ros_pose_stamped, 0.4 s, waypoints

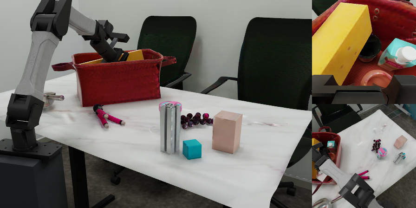R 543 -66 80, 61 -29 -73, -43 -90 0, 45. Camera -736 -593 432, 91 26 -32, 27 -96 -1
pose: {position: {x: 0.5432, y: -0.0658, z: 0.0801}, orientation: {x: 0.908, y: -0.206, z: 0.356, w: 0.080}}
gripper: {position: 0.0450}

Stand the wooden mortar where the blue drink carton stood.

pose: {position: {x: 0.5518, y: -0.0661, z: 0.1043}, orientation: {x: 0.906, y: -0.211, z: 0.358, w: 0.083}}
gripper: {position: 0.0002}
